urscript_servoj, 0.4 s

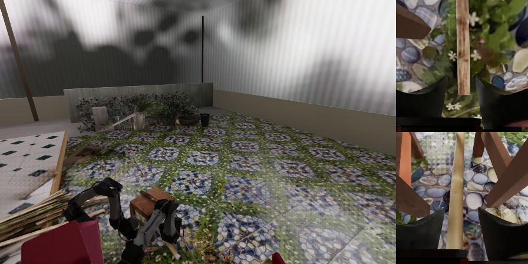R joints 14 167 70 65 -58 -29, 395 -72 63, 23 93 -28, 97 -23 2, 62. L joints -62 147 53 36 -8 -11, 194 -20 46, 37 -40 -84, -75 -66 -1, 52. Camera -270 -903 1171, 75 58 -33, 61 -79 0
servoj([0.2446, 2.9123, 1.2183, 1.1377, -1.0165, -0.5137]) # right
rq_move(72) # right
servoj([-1.0794, 2.5654, 0.9221, 0.6257, -0.1378, -0.1958]) # left
rq_move(103) # left

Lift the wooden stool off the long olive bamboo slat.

servoj([0.3051, 3.0485, 1.3495, 1.1448, -0.9501, -0.4458]) # right
servoj([-1.0725, 2.6654, 1.0481, 0.6241, -0.1352, -0.1996]) # left
